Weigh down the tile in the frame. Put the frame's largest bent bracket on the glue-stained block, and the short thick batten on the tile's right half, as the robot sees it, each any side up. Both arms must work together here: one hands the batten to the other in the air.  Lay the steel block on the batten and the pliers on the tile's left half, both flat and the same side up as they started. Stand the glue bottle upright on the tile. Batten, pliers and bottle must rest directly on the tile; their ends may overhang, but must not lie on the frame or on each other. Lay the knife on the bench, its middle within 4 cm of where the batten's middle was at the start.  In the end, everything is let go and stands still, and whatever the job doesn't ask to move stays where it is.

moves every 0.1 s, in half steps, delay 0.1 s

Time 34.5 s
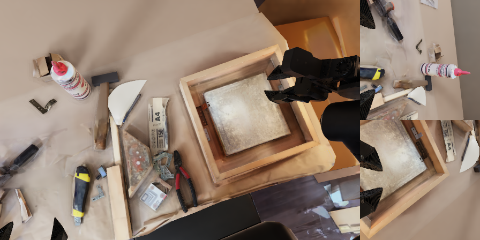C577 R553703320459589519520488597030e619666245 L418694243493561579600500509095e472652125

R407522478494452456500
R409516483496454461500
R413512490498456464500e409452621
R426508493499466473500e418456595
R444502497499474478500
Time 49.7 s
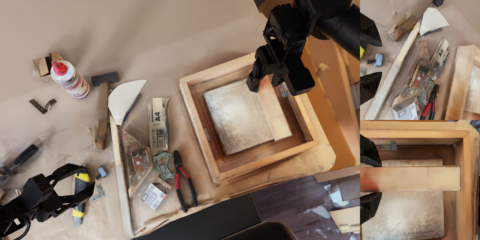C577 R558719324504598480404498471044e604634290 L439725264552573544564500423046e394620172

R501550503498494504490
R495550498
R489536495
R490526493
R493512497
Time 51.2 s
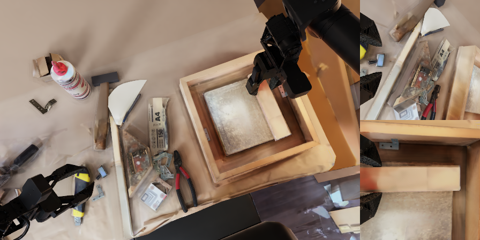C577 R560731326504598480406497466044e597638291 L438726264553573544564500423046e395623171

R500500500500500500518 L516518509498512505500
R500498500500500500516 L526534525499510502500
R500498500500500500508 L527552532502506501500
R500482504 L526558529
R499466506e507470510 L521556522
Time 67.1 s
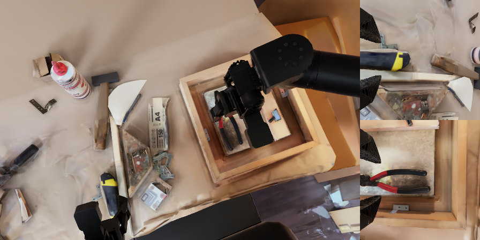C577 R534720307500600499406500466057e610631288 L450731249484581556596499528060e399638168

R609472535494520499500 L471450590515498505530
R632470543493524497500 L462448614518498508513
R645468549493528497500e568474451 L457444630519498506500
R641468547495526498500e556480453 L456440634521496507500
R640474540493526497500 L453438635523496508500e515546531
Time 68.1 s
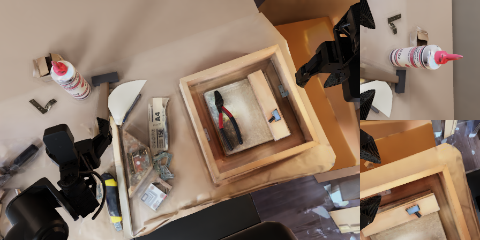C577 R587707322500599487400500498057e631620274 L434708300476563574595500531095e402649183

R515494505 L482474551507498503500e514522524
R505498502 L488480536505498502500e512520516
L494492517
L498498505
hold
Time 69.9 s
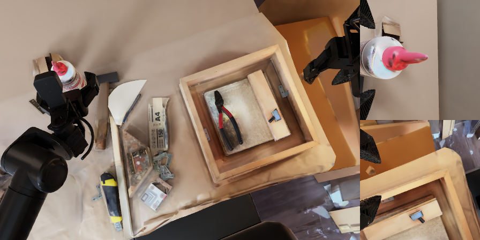C577 R592706324500599486400500502057e631619274 L422713334474557578595500532093e412661204

L499504497500500500460
L502504496498500499460
L502506496498500499460
L502506496498500499460
L502506496498500499460
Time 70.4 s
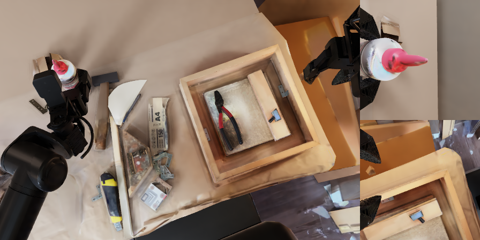C577 R592706324500599486400500502057e631619274 L421713334474557578595500532056e413662204

L502506496498500499460
L502506496498500499460
L502506496
L502506496
L502506496
L502506496
L502506496
L502506496
L502506496
L502506496
L502506496
L502506496
L502506496
L502506496
L502506496
L502490496
L502472496
L501428503
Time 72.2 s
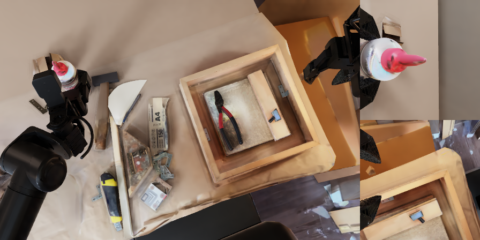C577 R592706324500599486400500502057e631619274 L422713333474559577595500532056e412661204

L496386509
L500366520510502502490
L512378516510504502490e493486515
L548416510508508501490e509504515
L576438507509512500490
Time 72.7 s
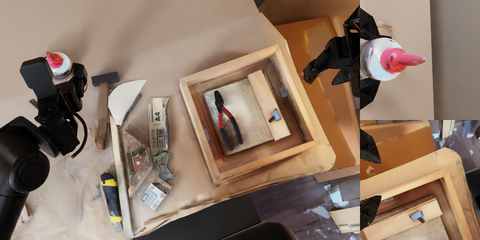C577 R592706324500599486400500502057e631619274 L426694332476560576596501529056e410657206

L614468500507520499490
L629476501507522499490
L641482497505524498490
L641482497507524499490e547536527
L639480498507522499490e555538529
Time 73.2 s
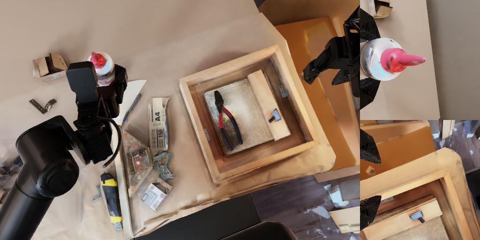C577 R592706324500599486400500502057e631619274 L455691330491558581599500512056e416662211

L642484496506522496490
L642484496506524496490
L642484496505524498490
L641480497505524498490
L640482497505524498490e570524535
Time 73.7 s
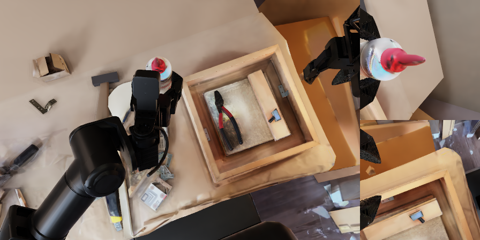C577 R592706324500599486400500502057e631619274 L488692327507557582600498493056e427669218

L640482497507522499490e572522534
L643486494504522495490
L636488495504522495490
L627482500506520496490
L607484500505518498490
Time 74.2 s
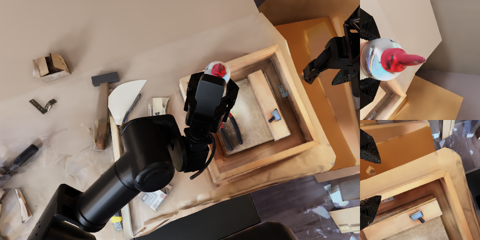C577 R592706324500599486400500502057e631619274 L526692324526556579595497470056e445673227

L590484501505514498490
L555500505505508498490
L537514506503506497490
L515530507e491494505
L506534507e486496502
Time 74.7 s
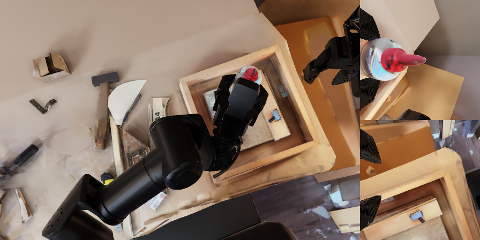C577 R592706324500599486400500502057e631619274 L543696323535555576592497460055e452672231

L497526507
L496512509
L500496509
L498496505
L498496505
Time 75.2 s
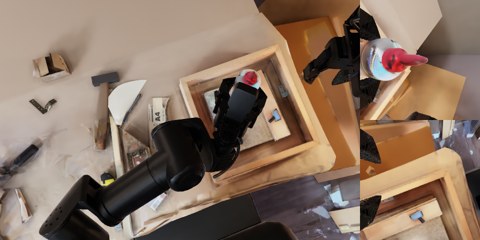C577 R592706324500599486400500502057e631619274 L544701323535554576592497460055e450672231

L498496504
L498496504
L498496504
L498496504
L498496504
L498496504
L498496504
L498496504
L499496502
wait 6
L500498500500500500540
L500498500500500500540
L501498498500500500536
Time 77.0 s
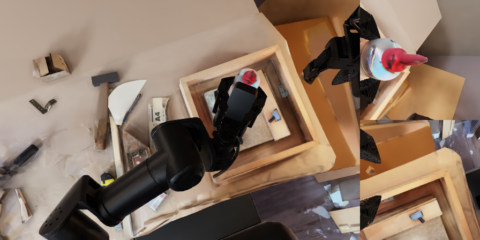C577 R592706324500599486400500502057e631619274 L543701324535554577592497461067e450672231

L502506496500500500519
L498500484500500500506e485492504
L494496473e478492501
L480478456
L472464435
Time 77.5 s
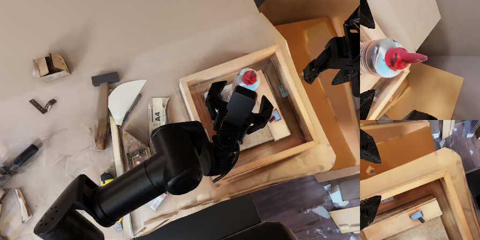C577 R592706324500599486400500502057e631619274 L542699321535553577592497461095e447671230

L468458420
L468456415
L474464430
L480472443
L484482462
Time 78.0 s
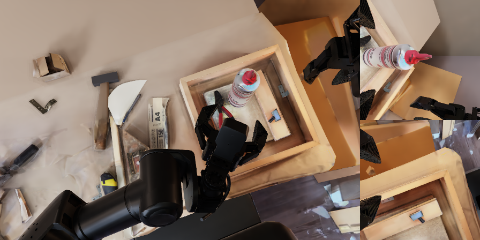C577 R592706324500599486400500502057e631619274 L535688302535553577592497461095e439673224

L489490475
L493498490
L497502497
L496504498
L496504498
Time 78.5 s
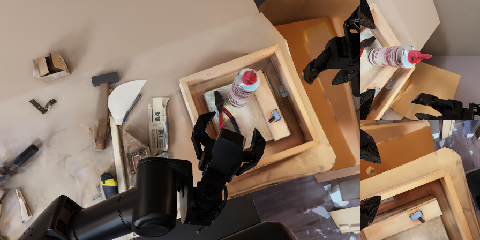C577 R592706324500599486400500502057e631619274 L534686298535553577592497461095e437673221

L498504499
L498504499
hold
hold
hold
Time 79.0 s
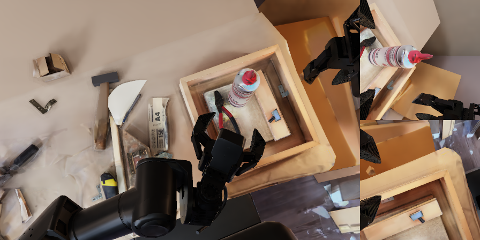C577 R592706324500599486400500502057e631619274 L534686298535553577592497461095e437673221

hold
hold
hold
hold
hold
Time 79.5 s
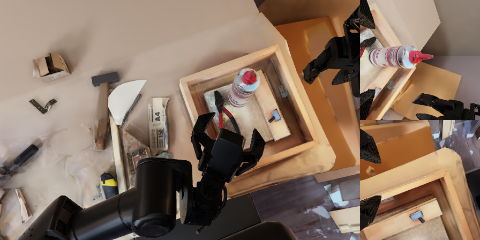C577 R592706324500599486400500502057e631619274 L534686298535553577592497461095e437673221

done
